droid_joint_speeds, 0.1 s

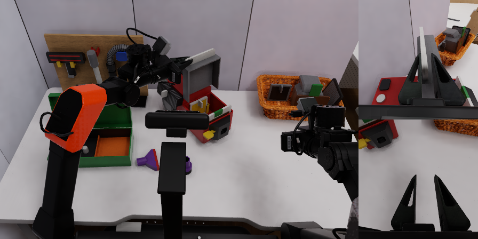R joints 4 55 -58 39 5 -5, 200 -311 212, 81 12 -57, 15 -99 0, 23. L joints -31 117 -93 -25 -23 4, 445 -24 279, 57 -82 0, -82 -57 -6, 12. Camera -385 -19 859, 70 2 -71, 3 -100 0

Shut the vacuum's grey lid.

[0.00, 0.00, 0.00, 0.00, 0.00, 0.00, 0.75, -0.42, -0.13, 0.45, -0.23, 0.46, 1.20, 0.88]
